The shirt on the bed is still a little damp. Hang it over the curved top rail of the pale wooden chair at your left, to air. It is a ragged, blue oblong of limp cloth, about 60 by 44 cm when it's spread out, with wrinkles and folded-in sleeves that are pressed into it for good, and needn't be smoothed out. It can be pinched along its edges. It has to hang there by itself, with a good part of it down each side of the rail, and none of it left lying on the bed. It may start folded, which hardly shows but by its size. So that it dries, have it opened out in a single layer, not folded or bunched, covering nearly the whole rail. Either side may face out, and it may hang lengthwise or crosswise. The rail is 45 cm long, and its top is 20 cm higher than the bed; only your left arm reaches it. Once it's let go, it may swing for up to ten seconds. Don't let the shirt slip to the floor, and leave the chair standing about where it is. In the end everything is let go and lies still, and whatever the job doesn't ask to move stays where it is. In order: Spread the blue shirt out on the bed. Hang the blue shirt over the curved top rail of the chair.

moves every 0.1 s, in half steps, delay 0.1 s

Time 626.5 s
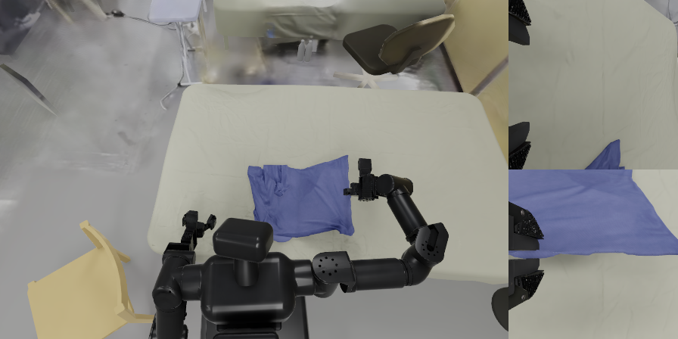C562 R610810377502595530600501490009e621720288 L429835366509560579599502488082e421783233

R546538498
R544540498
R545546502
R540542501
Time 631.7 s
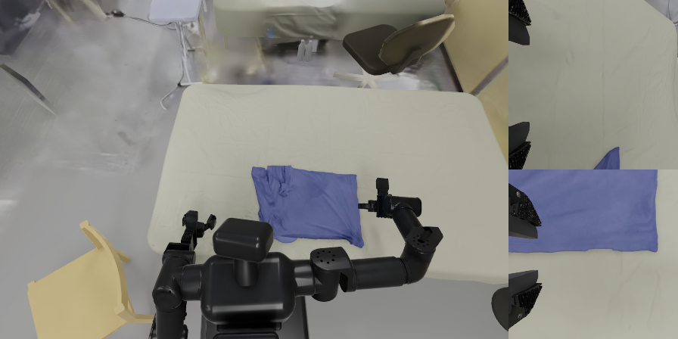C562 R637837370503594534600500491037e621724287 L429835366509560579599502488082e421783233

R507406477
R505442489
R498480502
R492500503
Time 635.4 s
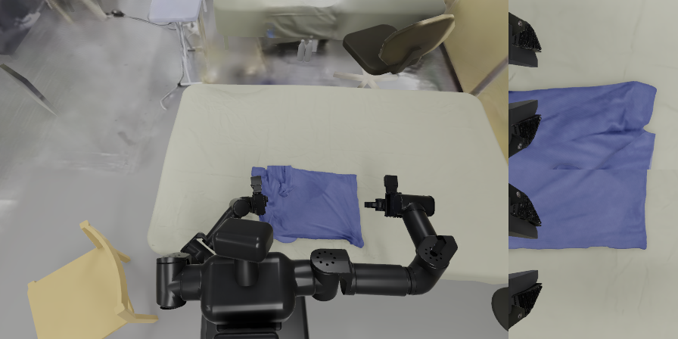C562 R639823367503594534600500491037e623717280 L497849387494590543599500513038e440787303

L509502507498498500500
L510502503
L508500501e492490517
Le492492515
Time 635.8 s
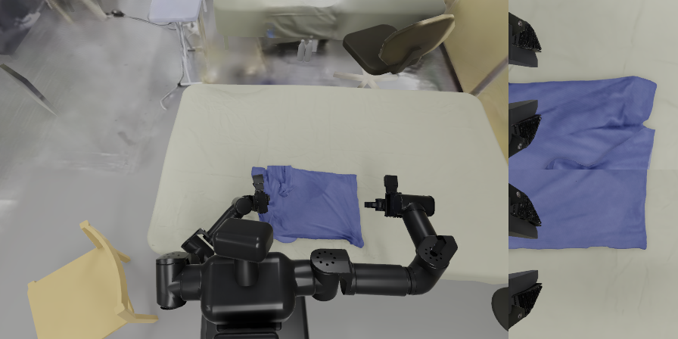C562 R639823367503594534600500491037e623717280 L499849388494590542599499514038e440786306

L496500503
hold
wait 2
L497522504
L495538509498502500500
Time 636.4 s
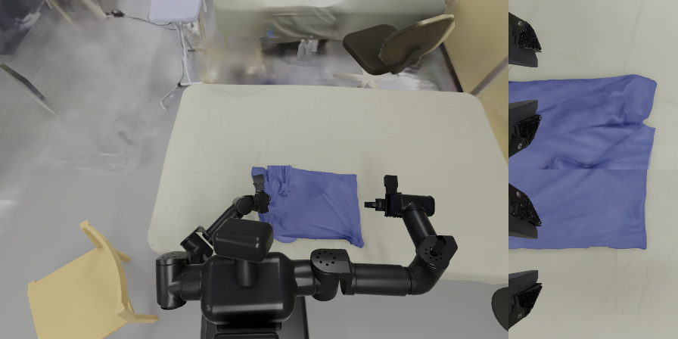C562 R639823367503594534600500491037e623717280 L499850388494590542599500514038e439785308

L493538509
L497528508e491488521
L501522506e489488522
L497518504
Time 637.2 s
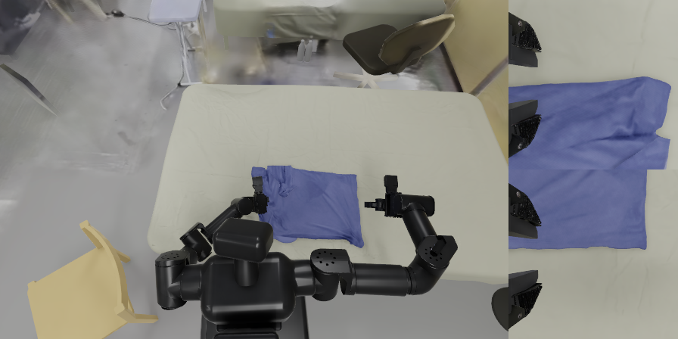C562 R639823367503594534600500491037e623717280 L498860390494591541599500514038e437783312

L496514503
L498510500
hold
hold
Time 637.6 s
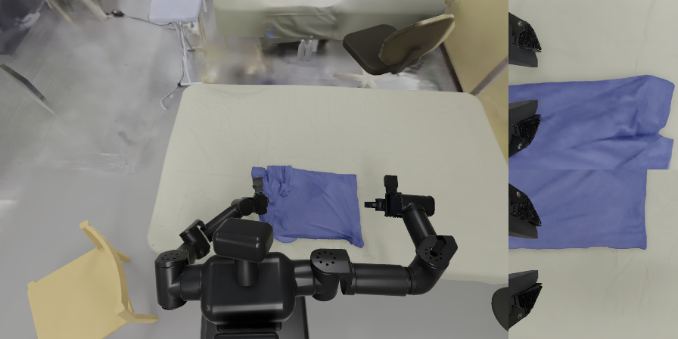C562 R639823367503594534600500491037e623717280 L498862390494591542599500514038e436782313

L502500500500502502462
L502500500500502502462
L496504499500500502471
L496508497498500500489
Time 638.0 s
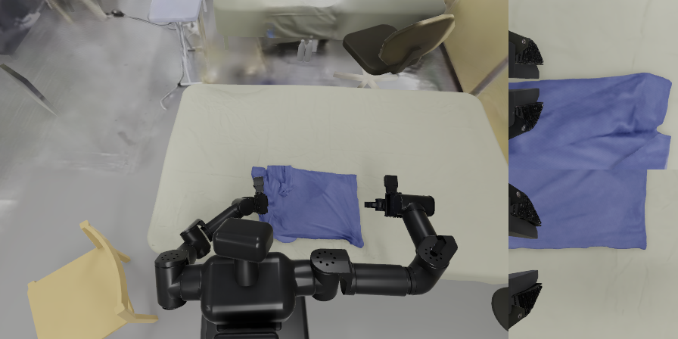C562 R639823367503594534600500491037e623717280 L498861391494590542599500513010e437781314

L497506496498500500492
L497504496498500500492
L497504496498500500492
L497504496
L497502496
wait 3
L471480498506500501492
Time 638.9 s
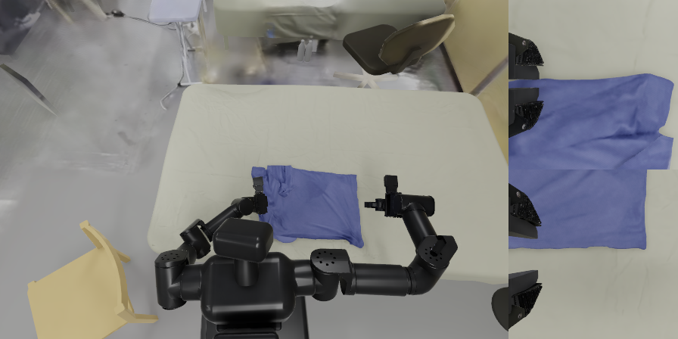C562 R639823367503594534600500491037e623717280 L498861391494591542599500513009e435782313

L445458497510500503492
L424442504512500502492
L423428510514500498492
L425442510512498498492
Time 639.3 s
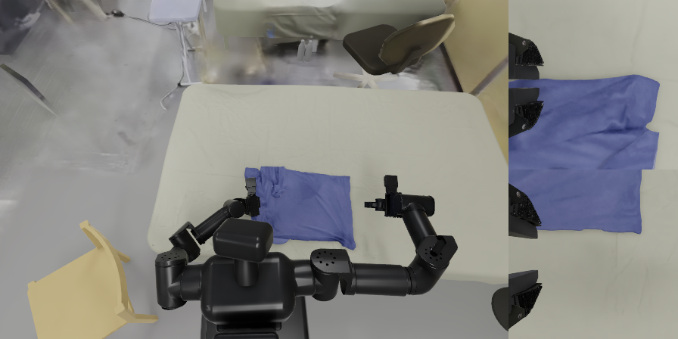C562 R639823367503594534600500491037e623717280 L486854389492588547599502513009e424783310

L433460509508498499492
L439466508506500499492
L459474510506500497492
L461474509506500497492
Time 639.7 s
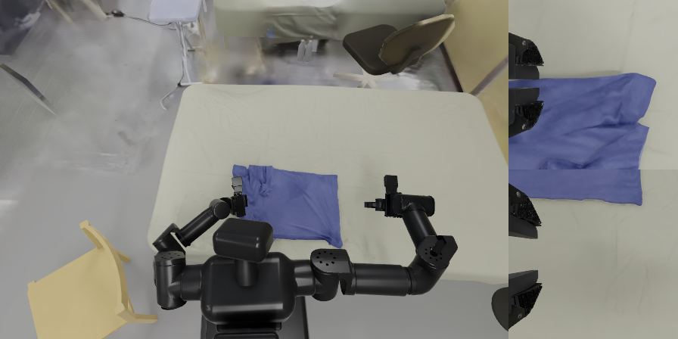C562 R639823367503594534600500491037e623717280 L471848390491586550599502513009e410781306

L451472509
L433470513
L457474512506500497492
L459474512506500497492
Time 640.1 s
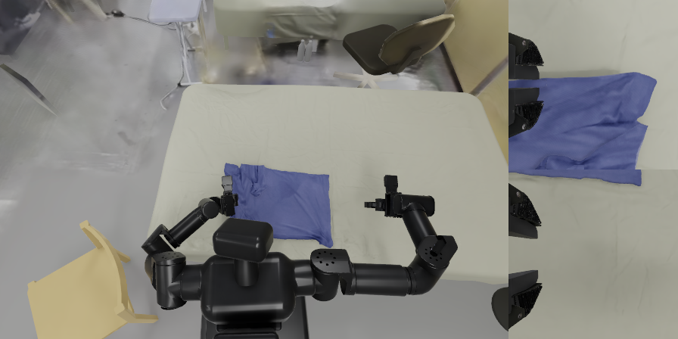C562 R639823367503594534600500491037e623717280 L459845390492586551599502513009e401779304

L449472509
L431470513506498499492
L457476512506500499492
L459476508
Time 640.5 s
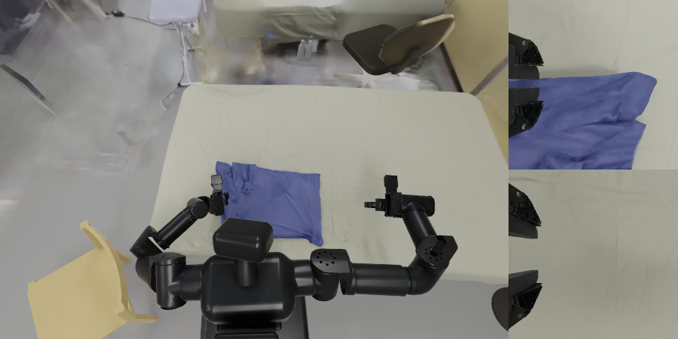C562 R639823367503594534600500491037e623717280 L448841391491585552599502514009e392775301

L450472507506500497492
L433468511506498499492e460478475
L459476510e478488483
L459474508
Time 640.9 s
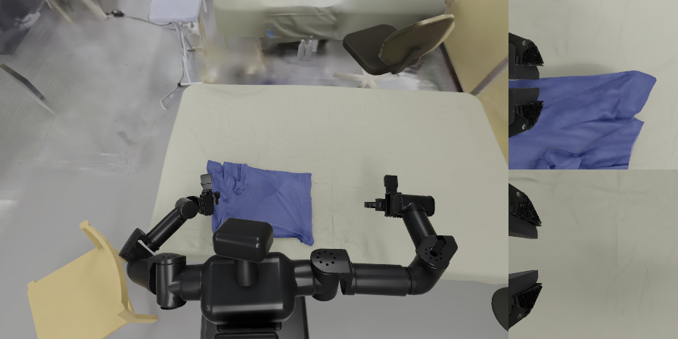C562 R639823367503594534600500491037e623717280 L436838391491584553599502514009e385770297

L448472503506500497492
L432470505506498499492
L456476506
L460474503506498499492
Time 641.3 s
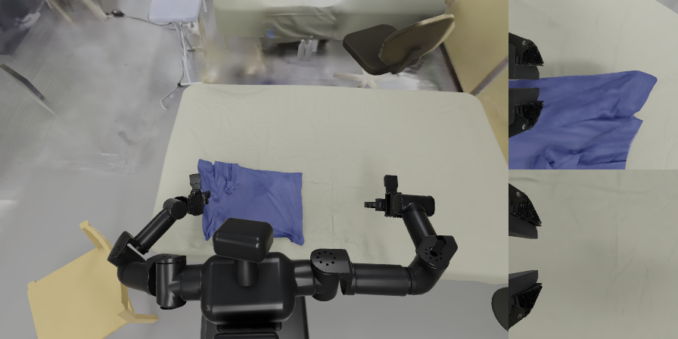C562 R639823367503594534600500491037e623717280 L424835391491584554599501514009e378765293

L451472496
L435470495504496499492
L458476500
L461476495506496499492
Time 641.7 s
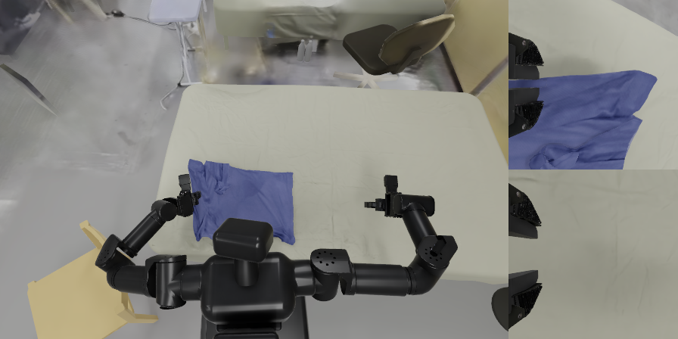C562 R639823367503594534600500491037e623717280 L413832389490583555599502516009e372758288

L452474488506496499492
L437470484504494501492e471458464
L462476491e482474474
L466476486504496501492
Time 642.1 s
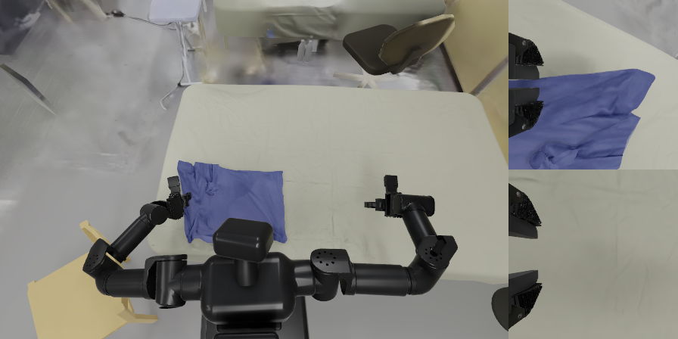C562 R639823367503594534600500491037e623717280 L402829385487582555598502520009e366751282

L457472478504492503492
L446468473503490508492
L467478482503496504492
L471474480503496504492
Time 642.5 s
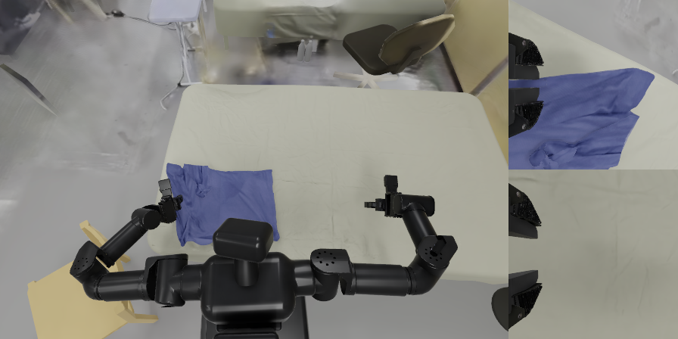C562 R639823367503594534600500491037e623717280 L392825380481581555597506525009e362740278

L464464471503492506492
L457458465503490510492
L474472475503496506492
L478476471501496504492
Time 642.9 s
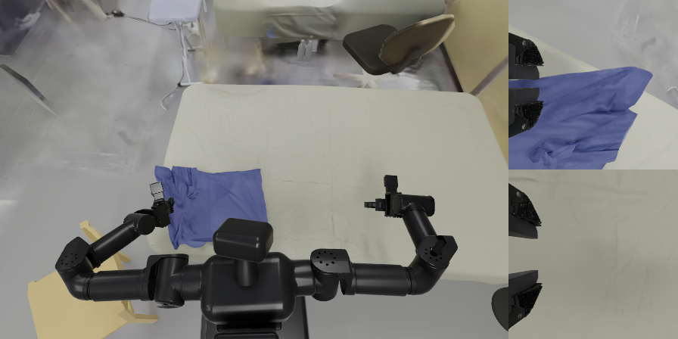C562 R639823367503594534600500491037e623717280 L383819374474580554595510531009e359723277

L470468460501492506492
L464462456501492508492
L480474470501494504492
L480474470501494504492
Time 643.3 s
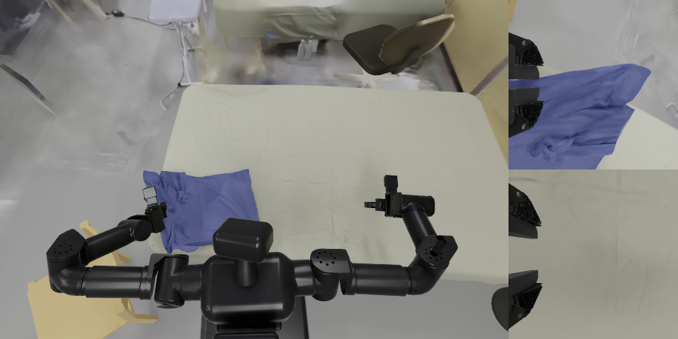C562 R639823367503594534600500491037e623717280 L375813366467579552592515536009e360706278

L475466461501492506492
L468460456501490508492
L482472470501494504492
L482472468501494504492
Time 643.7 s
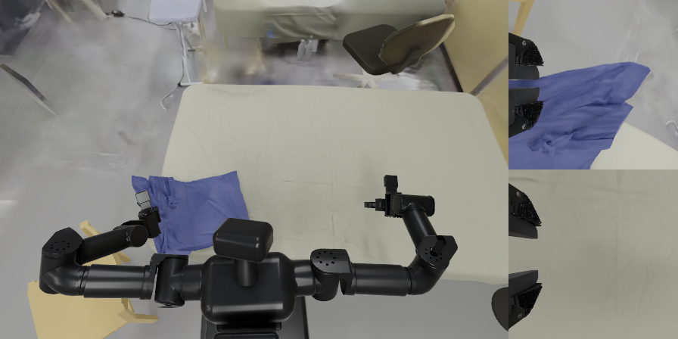C562 R639823367503594534600500491037e623717280 L369808357459577549589520542009e363694277

L479466460501492504492
L474462453501490506492
L484472470503494504492
L483478466501494504492
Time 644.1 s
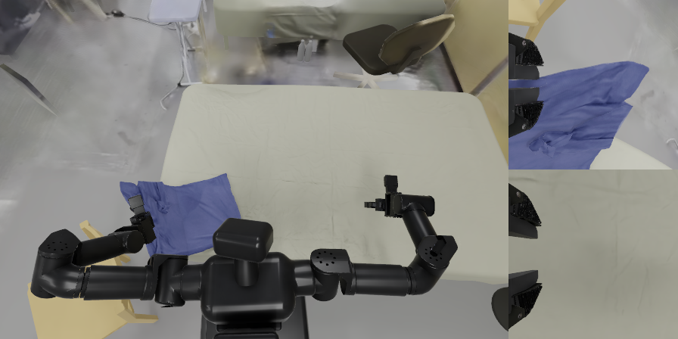C562 R639823367503594534600500491037e623717280 L362802348453576545585525547009e367685274

L478474455501490506492
L475472451499490506492
L486480468501494504492
L490484473500494502492
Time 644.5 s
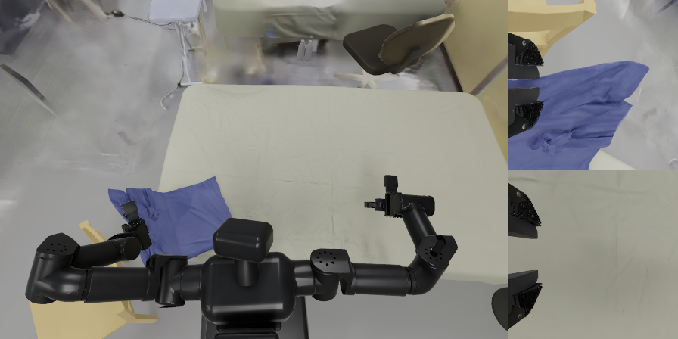C562 R639823367503594534600500491037e623717280 L356798339446574541580530552009e370678271

L490488473500494502492
L491488477500494502492
L496490482502496502492
L498492486502496502492
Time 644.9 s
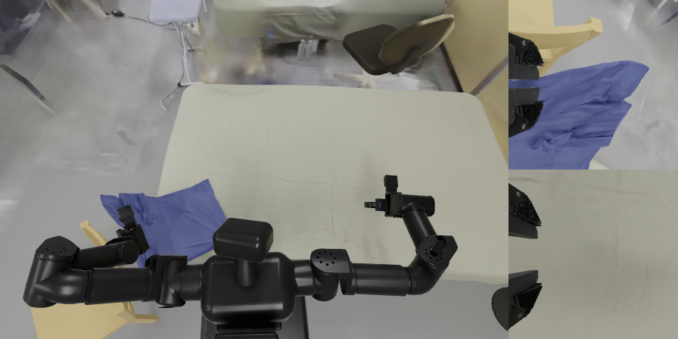C562 R639823367503594534600500491037e623717280 L353796333443573537577533555009e373675269

L500494488
L501494494502498500492
L501494496
L501494496502498500492
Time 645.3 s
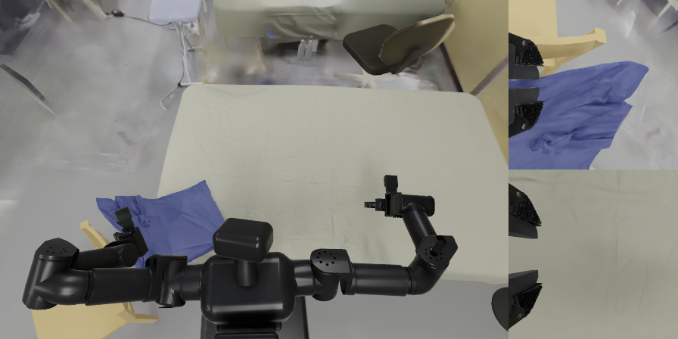C562 R639823367503594534600500491037e623717280 L351795329441572535575534557009e374673268

L501494494
L504494497
L506496503
L511498509
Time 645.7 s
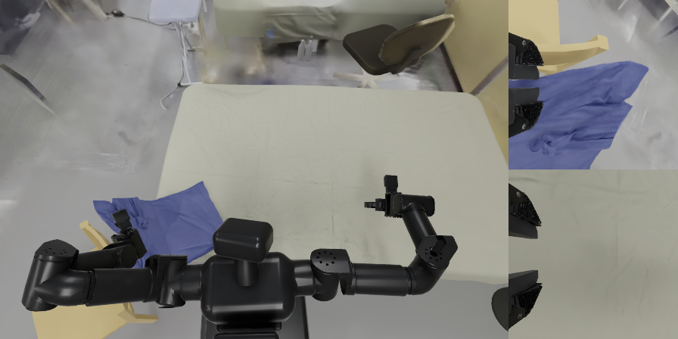C562 R639823367503594534600500491037e623717280 L350794327440572534574535558009e375672267

L511498509
L511498509
L507500507
L505500505
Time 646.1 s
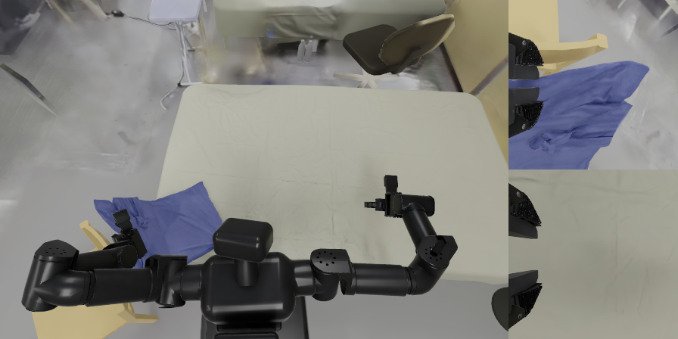C562 R639823367503594534600500491037e623717280 L350794328440572535574534558009e375672267

L503498504
hold
hold
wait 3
L482494474497494504492
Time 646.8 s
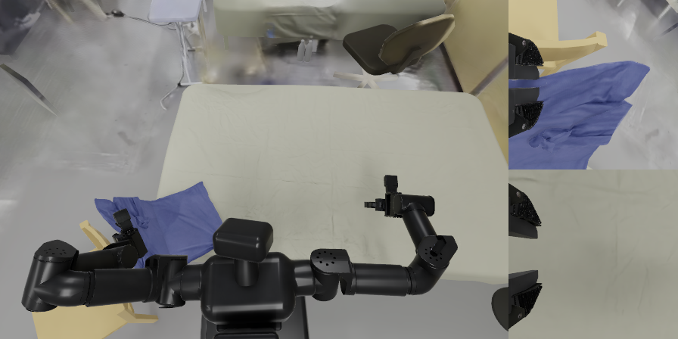C562 R639823367503594534600500491037e623717280 L351794328441572535575533558009e375672267

L467488450495488509492
L459486435495484509492
L474492455497490504492
L472490457495492505492
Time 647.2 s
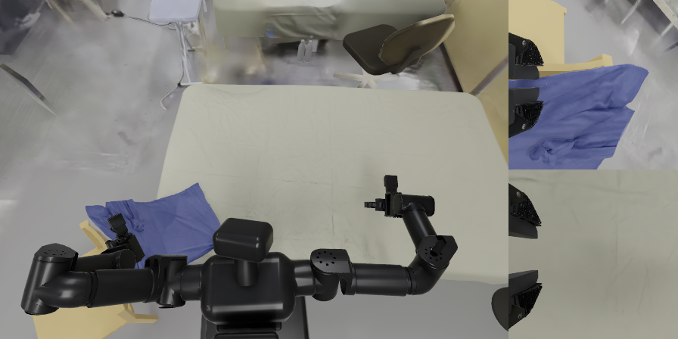C562 R639823367503594534600500491037e623717280 L345792320435570529569538562009e377669265

L465486448495492505492
L457484437495490507492
L472490457497492504492
L467486466498498500492
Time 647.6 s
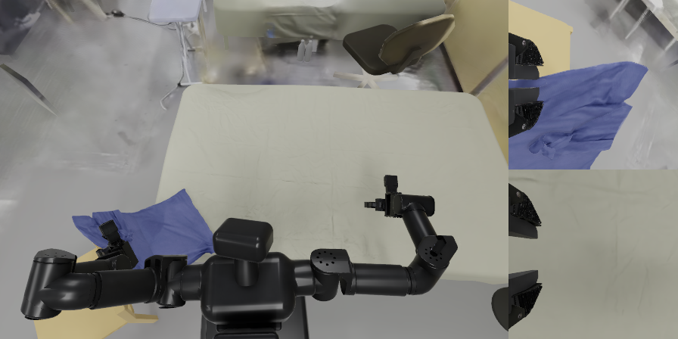C562 R639823367503594534600500491037e623717280 L339789310431569524564542564009e381666263

L452480460498504500492
L438474446
L441476447498502500492e534478471
L441474449498504498492e533480471
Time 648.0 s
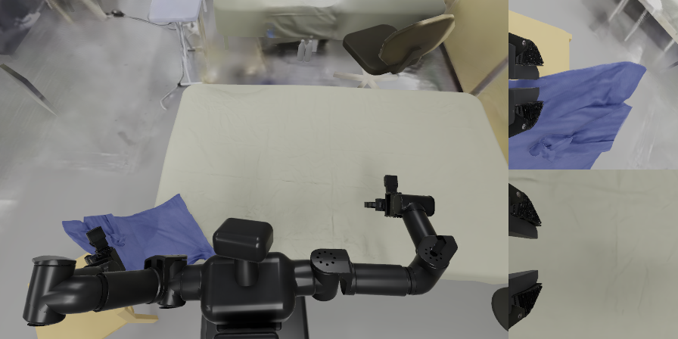C562 R639823367503594534600500491037e623717280 L331785303432569525566542562009e387661259

L439472448
L441470447
L443468449
L445468451498496500492
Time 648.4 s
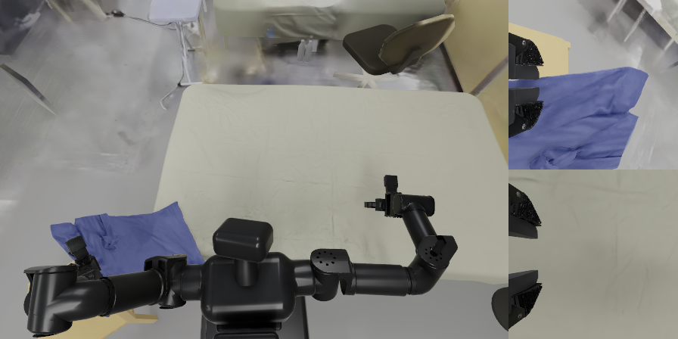C562 R639823367503594534600500491037e623717280 L320780295434570527568541561009e392658255

L447468451498492498492
L447464449498488498492
L449464452498488500492
L449466452496490501492
